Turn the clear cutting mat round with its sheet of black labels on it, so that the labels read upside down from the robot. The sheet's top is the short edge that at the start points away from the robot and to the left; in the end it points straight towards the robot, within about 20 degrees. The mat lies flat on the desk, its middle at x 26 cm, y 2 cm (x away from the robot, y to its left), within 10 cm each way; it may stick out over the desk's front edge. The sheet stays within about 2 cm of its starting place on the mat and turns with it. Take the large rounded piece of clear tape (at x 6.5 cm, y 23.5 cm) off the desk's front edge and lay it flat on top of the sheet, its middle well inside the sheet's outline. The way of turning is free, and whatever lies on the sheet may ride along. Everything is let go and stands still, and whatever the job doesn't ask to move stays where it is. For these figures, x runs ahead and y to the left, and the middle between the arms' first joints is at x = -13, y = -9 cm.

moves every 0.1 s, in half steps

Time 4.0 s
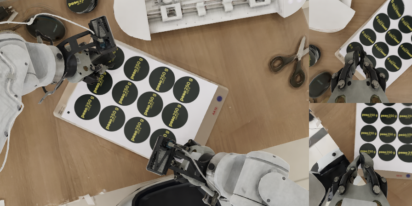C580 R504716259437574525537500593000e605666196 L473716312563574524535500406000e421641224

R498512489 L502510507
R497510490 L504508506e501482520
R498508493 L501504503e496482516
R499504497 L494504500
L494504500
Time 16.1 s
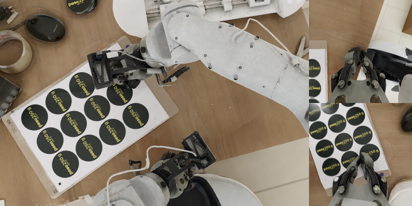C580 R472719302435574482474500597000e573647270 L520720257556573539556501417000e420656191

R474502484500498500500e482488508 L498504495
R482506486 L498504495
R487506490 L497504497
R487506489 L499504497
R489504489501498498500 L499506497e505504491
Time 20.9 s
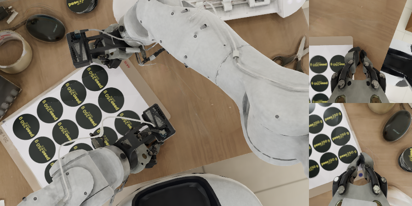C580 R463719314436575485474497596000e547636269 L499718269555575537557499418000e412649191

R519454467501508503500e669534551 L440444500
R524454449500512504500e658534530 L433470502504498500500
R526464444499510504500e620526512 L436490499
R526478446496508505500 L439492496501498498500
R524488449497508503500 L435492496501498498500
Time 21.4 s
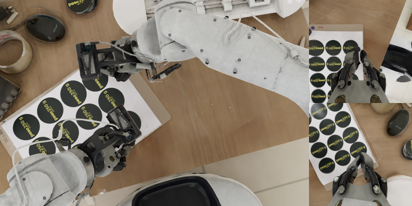C580 R469713305434575491483497599000e574642274 L483713268555574539558499419000e403639185

R521494457497508501500 L436494499e481472471
R519494456497508503500 L437496497502496501500e484474470
R522492455497510503500 L435494496
R523494457497508501500 L435496496
R523494457497508503500 L436496499503496499500
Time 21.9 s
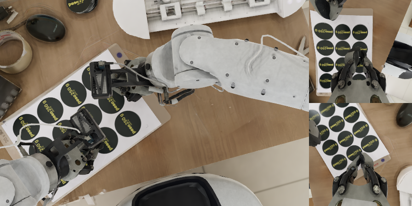C580 R475713296434575496492498600000e587645271 L466712266554574540560500420000e398631179

R523492457497510503500e546520475 L432496497
R522496459497510501500e540520475 L435498496
R521496457497508503500 L437498497500498500500
R522498459497508501500 L439496498
R523500464499508502500 L441498498502496501500
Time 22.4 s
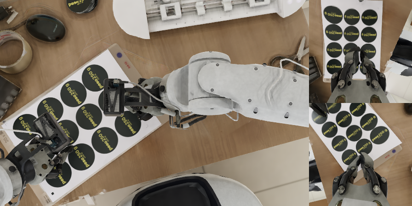C580 R482714286434575501501500600000e596649266 L450713265553574542562500421000e395624176

R510496474 L463498501
R508506480 L477506499
R506510485 L480510501
R508512486 L478514502
R504508489497502501500 L485510500
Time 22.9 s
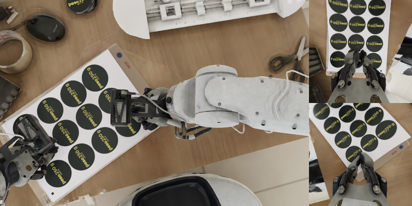C580 R484716282433575501502500600000e600650264 L442715264552574543563501422000e394623175

R502504490 L489508500
R502502490 L493506502e504510495
R501502492 L495504502e506512496
R500502494 L497502503
R500502494 L495502502
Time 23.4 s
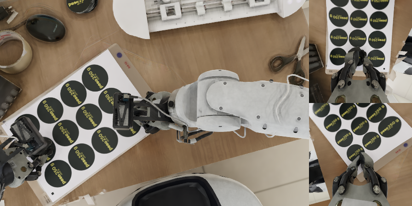C580 R485718281433574501502501600000e600650263 L439718264552574542563500422000e395624174

R500502494 L497502503
R500500496 L499500504
R499498497 L503498503
R498496499 L507496505
R496496499 L507496505
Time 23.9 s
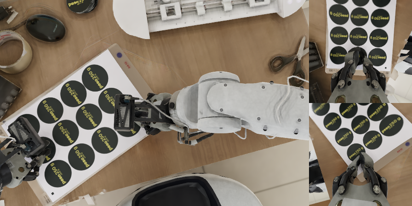C580 R486719280433574501503501600000e601651263 L438718264552574542563500422000e395624174

R496496499 L507496505
R497494497 L505496504
R498496499 L503496503
R498498499
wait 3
L500504500
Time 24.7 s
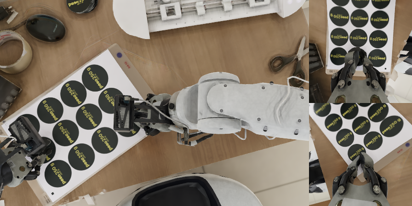C580 R485718280433574501502501600000e601651263 L439718264552574543563501422000e395624174

R500504500 L500512500
R500508500 L498514499
R500510500 L499512497
R500510500 L499510497
R501510498 L499510497
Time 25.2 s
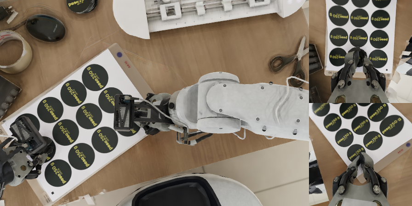C580 R485719281432574501503500600000e600651262 L439719265553573543563501422000e395626175

R501510496 L500508496
R501510496 L500506494
R510508491 L506504496
R519506484501502498500 L510504495497502501500
R535508477 L522504500497504501500
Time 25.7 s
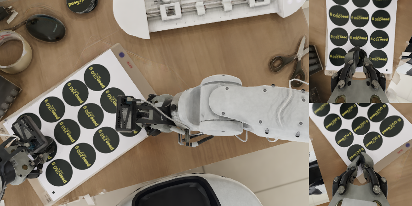C580 R486719280432573503504500600000e602651261 L440719265553574543562501422000e396627175

R542510474499502497500 L529504507498506499500
R549510478499504497500 L537504516498506499500
R551512479499504497500 L537504521498506499500
R551512484497504497500 L539504522500506500500
R550512487497504497500 L541506522500506500500
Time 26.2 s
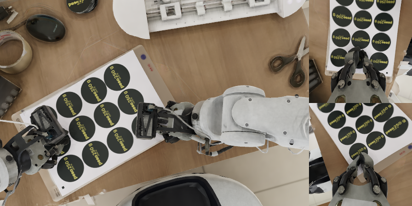C580 R497719277432573505507500600000e612648258 L449719270555573540558501418000e398632179

R552512494 L541506520498506499500
R553514497499504497500 L542506519498506499500
R553514501500506496500e535490475 L544506515497506501500
R555514502498506495500e535490477 L544506513497506501500
R556512505497504497500 L548506510498508499500
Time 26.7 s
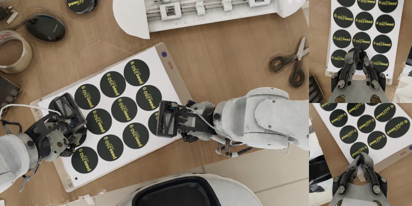C580 R507719278432573508511500599000e620645254 L459719276557574537553501415000e402638185

R557508507499504497500 L549506506498508499500
R558510510500504496500 L547506506500506500500e522528511
R557508509498504495500 L547504506500506500500e522526511
R554504510500506496500 L548502504498506499500
R554502510499506497500 L548502504497506501500
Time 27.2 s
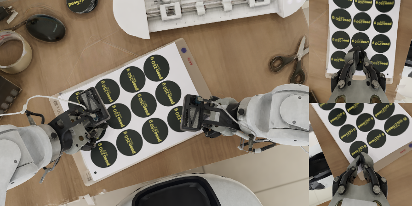C580 R519719280433574510515500599000e628639251 L471719278559574534549501413000e406644189

R553504508 L547504501498506499500
R551508507499504497500 L548506497
R545508500 L542510486499506502500
R539508494501504498500 L537508476499506502500
R527508491 L525506475
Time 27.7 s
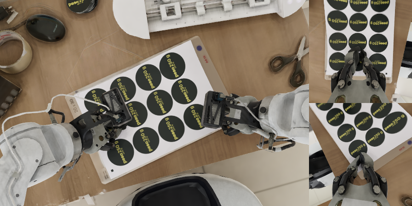C580 R529719282433573512518500598000e633634248 L481719277560573532545501411000e409647191

R518508486 L513506473498504499500
R513506484497502497500 L507508471
R512508481 L505510472
R509508482 L504508474497502501500
R508508484 L502510477
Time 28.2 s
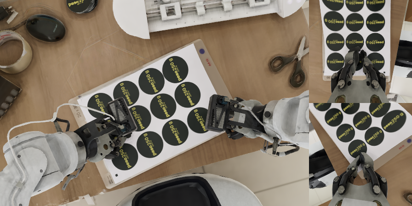C580 R530719280434574513519500598000e635633247 L483719273561573531543501410000e409646189

R508510486498502499500 L502512479
R507510483 L502512479
R507510481 L503512475496502500500
R507510481 L503512475
R508510484 L502512479
